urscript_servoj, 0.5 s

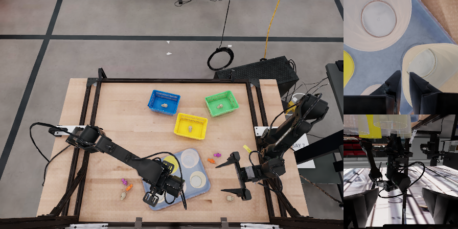R joints 57 78 17 61 48 0, -198 -180 201, -16 99 2, -99 -16 -1, 79. L joints -26 127 108 -63 4 -1, -218 56 80, -12 -8 -99, -89 44 7, 4. Camera -302 16 1030, 41 0 -91, 0 -100 1
servoj([0.9980, 1.3627, 0.2917, 1.0733, 0.8412, 0.0039]) # right
rq_move(2) # right
servoj([-0.4580, 2.2099, 1.8831, -1.1064, 0.0736, -0.0143]) # left
rq_move(243) # left

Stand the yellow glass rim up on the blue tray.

servoj([0.9987, 1.3631, 0.2910, 1.0733, 0.8415, 0.0055]) # right
rq_move(0) # right
servoj([-0.4576, 2.2190, 1.8700, -1.0825, 0.0738, -0.0143]) # left
rq_move(198) # left
